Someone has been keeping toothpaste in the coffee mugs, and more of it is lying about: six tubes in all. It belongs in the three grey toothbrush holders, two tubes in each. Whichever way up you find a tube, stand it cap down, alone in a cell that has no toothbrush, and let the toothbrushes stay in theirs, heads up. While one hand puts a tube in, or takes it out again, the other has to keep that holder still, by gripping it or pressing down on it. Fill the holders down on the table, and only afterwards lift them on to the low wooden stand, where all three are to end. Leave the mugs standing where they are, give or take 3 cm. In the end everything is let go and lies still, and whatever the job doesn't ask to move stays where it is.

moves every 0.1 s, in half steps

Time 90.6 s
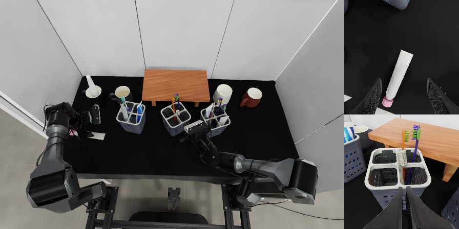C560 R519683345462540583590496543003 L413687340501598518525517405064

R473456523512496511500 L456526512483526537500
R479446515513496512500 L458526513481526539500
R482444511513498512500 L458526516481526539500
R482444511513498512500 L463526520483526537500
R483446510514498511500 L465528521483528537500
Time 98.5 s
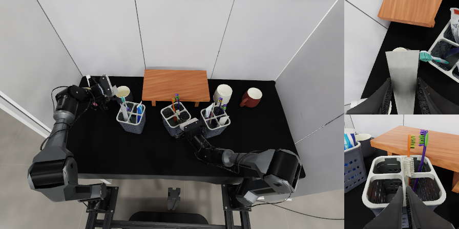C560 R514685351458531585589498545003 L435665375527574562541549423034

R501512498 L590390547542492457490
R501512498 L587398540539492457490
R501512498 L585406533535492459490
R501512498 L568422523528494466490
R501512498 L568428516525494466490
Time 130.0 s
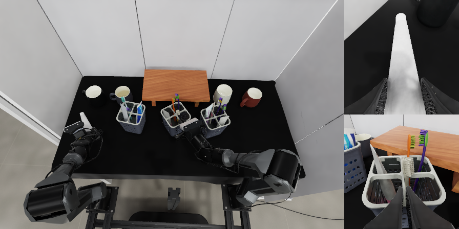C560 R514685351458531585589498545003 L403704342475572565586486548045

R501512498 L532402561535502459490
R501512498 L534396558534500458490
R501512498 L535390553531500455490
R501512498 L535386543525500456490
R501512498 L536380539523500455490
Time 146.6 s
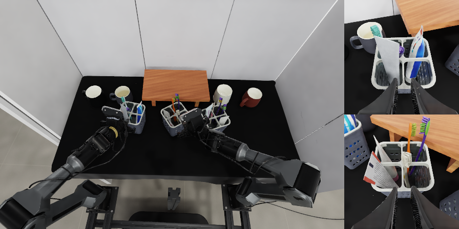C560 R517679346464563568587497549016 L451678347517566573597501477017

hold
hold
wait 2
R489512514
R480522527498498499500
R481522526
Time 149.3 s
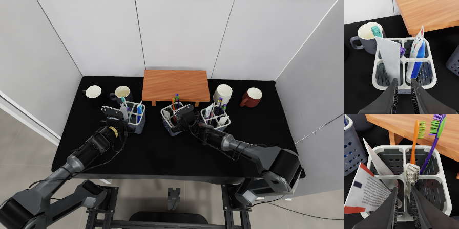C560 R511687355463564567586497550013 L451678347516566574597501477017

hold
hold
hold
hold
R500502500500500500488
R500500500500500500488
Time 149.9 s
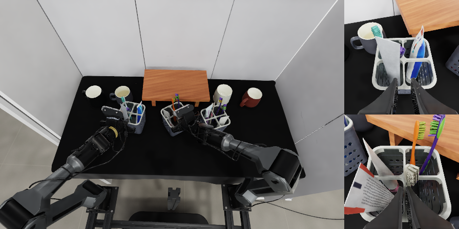C560 R511687355463564568586497550003 L451678347516566574597501477017

hold
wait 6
R500486500
R501470498
R501444498
R501416498
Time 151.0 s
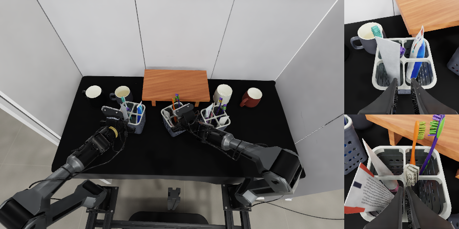C560 R512686355465567566587496550003 L451678347516566574597501477017

R497384490503504502498
R490358483505504506498
R488346486506510509498
R489344494507514508498
R493356522507522508498
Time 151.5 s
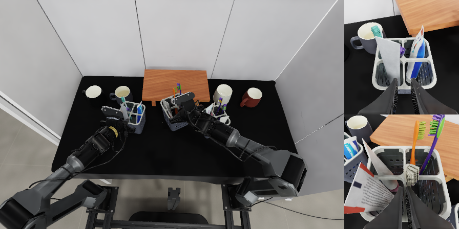C560 R511663354471567568590496543003 L451678347516566574597501477017

R496366546507526508498
R496402566505528506498
R496428576505528504498
R501446573505526504498
R503458577506526505498
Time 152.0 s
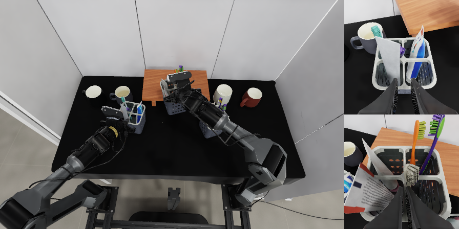C560 R509651367484567572597495526003 L451678347516566574597501477017

R507462582508526506498
R506462576510522507498
R508470580508522506498
R507478582509522504498
R508476560509518504498
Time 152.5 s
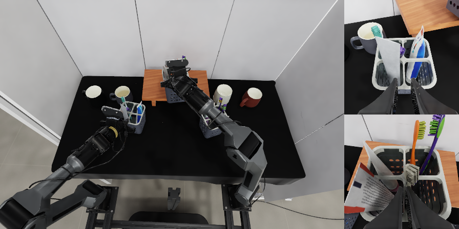C560 R509653384496567574599495511003 L451678347516566574597501477017

R509480549509512504498
R508480543511510506498
R506480546512506507498
R505480544512504507498
R502472531512502507498
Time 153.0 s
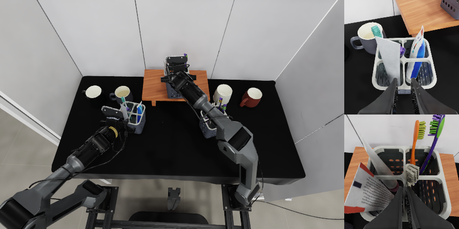C560 R510656392500567574600494505003 L451678347516566574597501477017

R501480523511500506498
R498486516509500504498
R498488513509498504498
R500492510508500503498
R500496507508500503498
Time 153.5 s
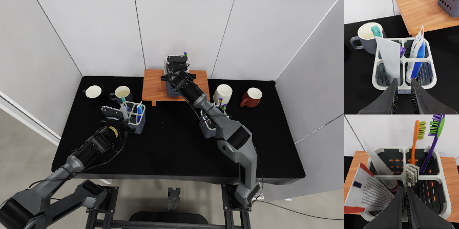C560 R509657394499566576600496505003 L451678347516566574597501477017

R501498506506500502498
R502504504
R502508504
R502510504
R500508503
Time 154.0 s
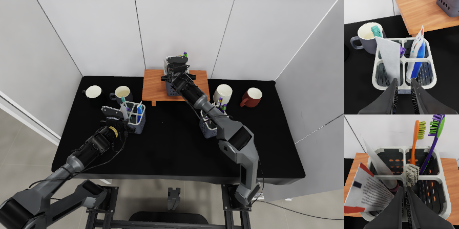C560 R509657395498564577600497505003 L451678347516566574597501477017

R502508501
R502508501
R502508501
R502506501
R502506501
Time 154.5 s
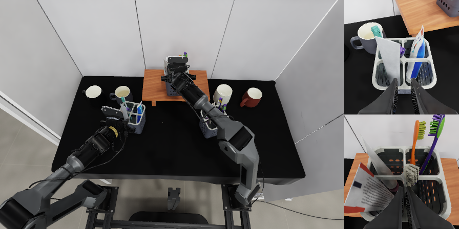C560 R509657394498563577600497505003 L451678347516566574597501477017

R500506503
R500506503
R502504501500500500517 L508508509
R502500501500500500517 L517514517
R502498501498500499512 L515520526
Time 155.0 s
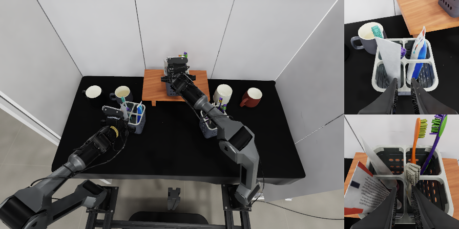C560 R509659395498563577600496505018 L451679348515566574598502478017

R503486500 L513522530
R503464480 L510522530
R505446459 L506524532
R505436449 L505520526
R502428447 L506518519
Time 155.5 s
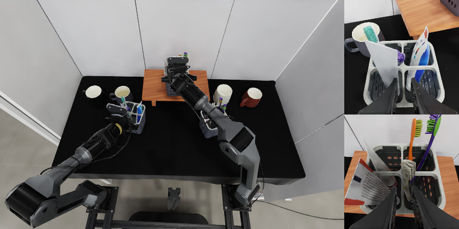C560 R510655392500564577600495504018 L453683353516566574597502477017

R502432450 L506514512
R506440455 L506512509498500499500
R509444454502498504500 L502512507
R511446456502496504500 L499510504
R516452455502494504500 L498506503
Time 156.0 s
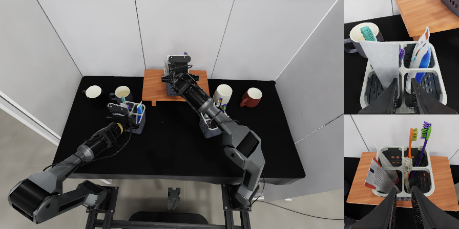C560 R511647385498563577600497505018 L453685355517565574597501477017

R520462453500492503500 L498506503
R524470453498490503500 L498506503498500499494
R523472455498488503500 L499506502498500499494
R529476454496488505500 L500506500498500499495
R538480451496486505500 L503506500
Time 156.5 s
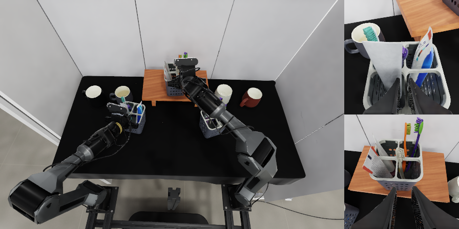C560 R516644377494565576599498510018 L452685355516565574597502477010

R554488448495486504500 L503506500498500499489
R565494446495484504500 L503504500498500499490
R564496448495486504500 L500506500
R562502449495486504500 L498506499
R562506446496486502500 L500506500
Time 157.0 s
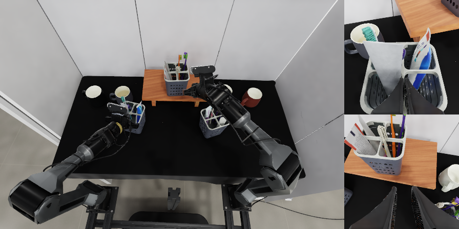C560 R530647367488569572598499518018 L453684355517565574597501477000

R563510445496486502500 L500506500
R544504458498488503500 L498504499
R544506458499488504500 L498504499
R546512454500488503500 L498504499
R555518446500488503500 L500504500
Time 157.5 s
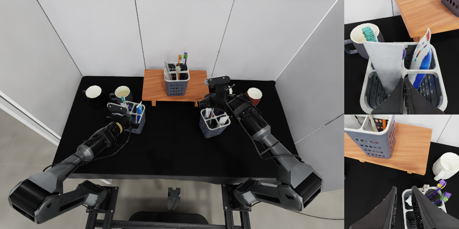C560 R542652359484571568597499524018 L453684355517565574597501477000

R538508459500490503500
R537512457500490503500
R539518454503490502500 L498504499
R548526446502490501500 L498504499
R533516459503492502500 L498504499
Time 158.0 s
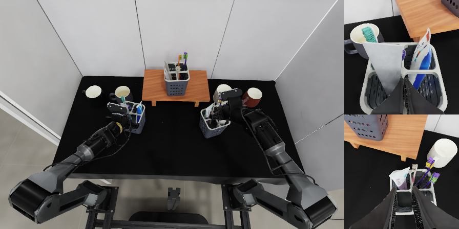C560 R553659350482572567596499528018 L453684355517565574597501477000

R529520461504492501500
R530528460504492501500
R536540452506492499500
R523526462504494501500
R511530478506494502500
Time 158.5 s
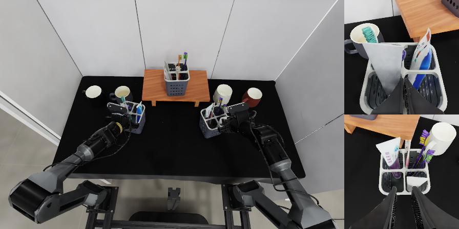C560 R560669342481573566595497530018 L453684355517565574597500477000

R507532490506494502500
R506536495506494502500
R502530497506496502500
R498512499508496503500
R494504505508498503500
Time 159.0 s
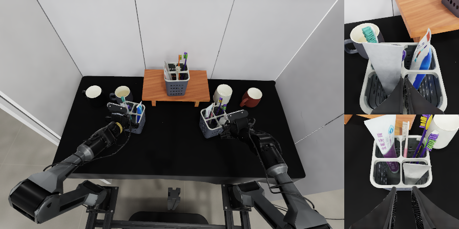C560 R562678341481572566595496532018 L453684355517565574597500477000

R489500512508498503500
R488500513505498504500
R488500513
R486500512
R486504512
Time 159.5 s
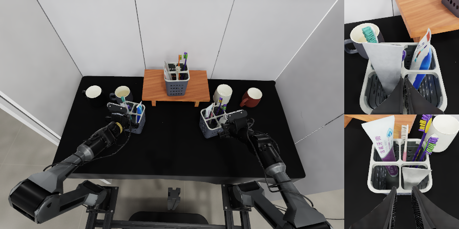C560 R562679343481570569595496531018 L453684355517565574597500477000

R486506512
R488502509
R491496506
R490492503
R490492503
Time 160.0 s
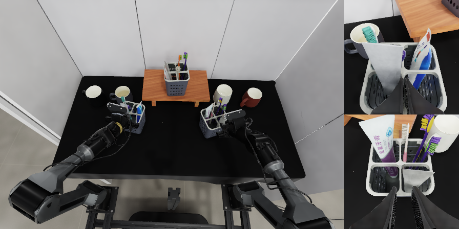C560 R561681344480570569595496531018 L453684355517565574597500477000

R490492503
R492492501
R493490502
R494490501
R496492502
R498494503
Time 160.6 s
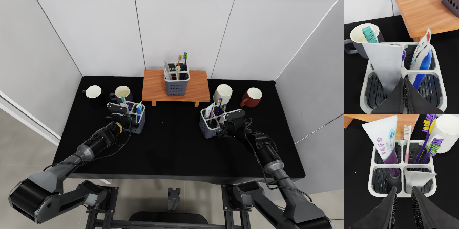C560 R561680344479570569595497532018 L453684355517565574597500477000

R499496502
hold
hold
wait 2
L500500500500500500514
L500500500500500500512
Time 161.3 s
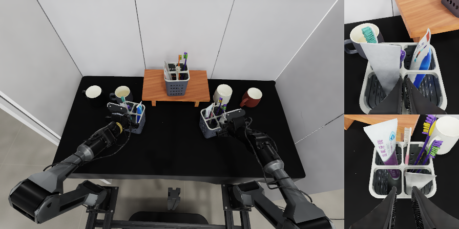C560 R560680344479569569595497532018 L453686355517566573597501477007

L499502502500500500508
L502490504
L502490507
L502494507
L502496507
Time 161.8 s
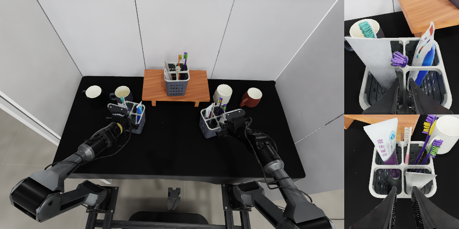C560 R560680344479570569595497532018 L452687355516567573597502477011

L502496507
L504494505
L503494502
L503494502
L503494502
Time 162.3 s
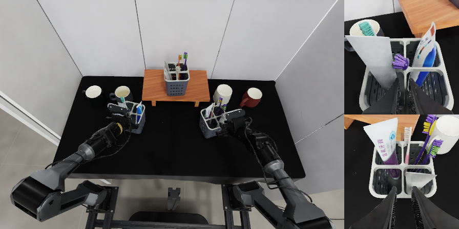C560 R560680344479570569595497532018 L452687356516566573597502477011

L503494502
L504494501
L504494501
L504494501501500498488
L502494501500500500488
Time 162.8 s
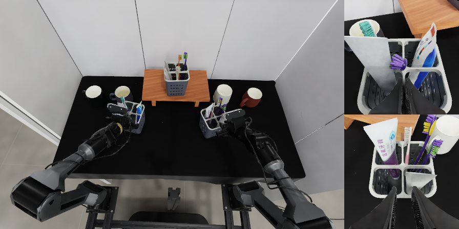C560 R560680344479570569595497532018 L452687356517566573597501477003

L502496501
L499494502
L499494502
L499496502
L499496502
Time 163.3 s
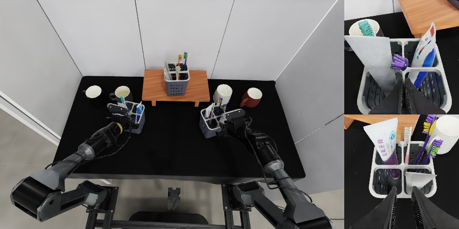C560 R560680344479570569595497532018 L452687356517566573597500477003

L499496502
L499496502
L500496503
hold
hold
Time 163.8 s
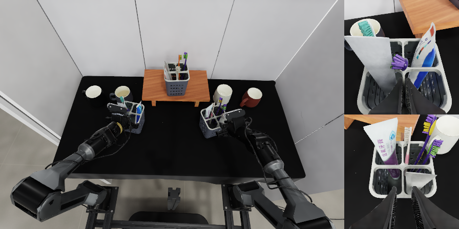C560 R560680344479570569595497532018 L452687356516567573598500478003

hold
hold
L502482501
L502468501503500500497
L503442500
L506416499
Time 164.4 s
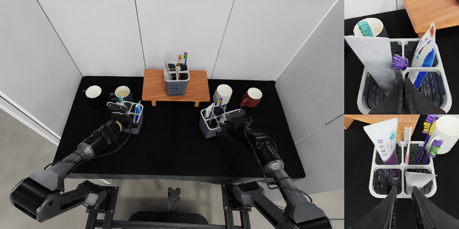C560 R560680344479570569595497532018 L451685355513569571598503479003

L512382501506502495497
L522362501509500492497
L527352507510498493497
L526352515510496493497
L531362535510492493497
